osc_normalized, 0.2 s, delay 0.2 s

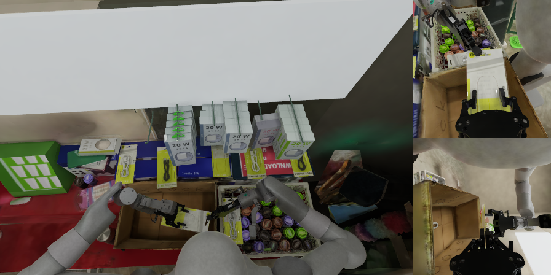R 231 10 282, -35 92 -17, 3 19 98, 1. L 239 118 275, -20 -76 -62, -97 25 1, 46. Camera 71 11 1237, 49 -1 -87, -5 -100 -2

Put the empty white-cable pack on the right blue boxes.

[0.000, 0.000, 0.000, 0.001, -0.002, -0.003, 1.00, 0.002, 0.000, -0.007, 0.004, 0.004, 0.002, -0.18]
